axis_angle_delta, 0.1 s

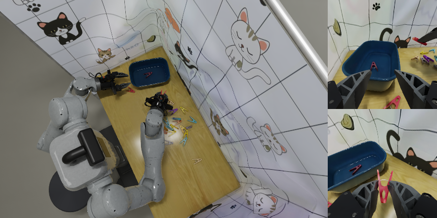R 408 165 116, 52 61 -59, 69 -71 -12, 20. L 273 338 106, 92 -15 -35, -15 -99 3, 43. Camera 262 -144 1298, 10 19 -98, 89 -45 0

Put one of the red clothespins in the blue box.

right position: 0.5 6.9 0.0; rotation: -0.49 -0.09 0.87 9.2; gripper: 1.5
left position: 0.0 0.0 0.0; gripper: 4.3
